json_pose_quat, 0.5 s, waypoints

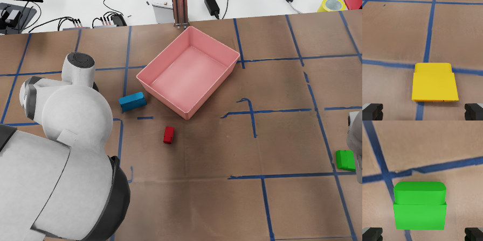R 363 -531 64, -8 -34 -94, 98 -18 -1, 77. L 563 411 69, -10 49 -86, 99 14 -3, 78. Camera 170 -18 804, 42 4 -91, -2 -100 -6
{"right": {"position": [0.363, -0.531, 0.064], "rotation": [0.109, 0.756, 0.630, -0.142], "gripper": 0.077}, "left": {"position": [0.563, 0.411, 0.069], "rotation": [0.207, -0.638, -0.725, -0.158], "gripper": 0.078}}

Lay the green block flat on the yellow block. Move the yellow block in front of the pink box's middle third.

{"right": {"position": [0.360, -0.530, 0.066], "rotation": [0.110, 0.756, 0.631, -0.135], "gripper": 0.078}, "left": {"position": [0.576, 0.408, 0.068], "rotation": [0.193, -0.636, -0.728, -0.168]}}
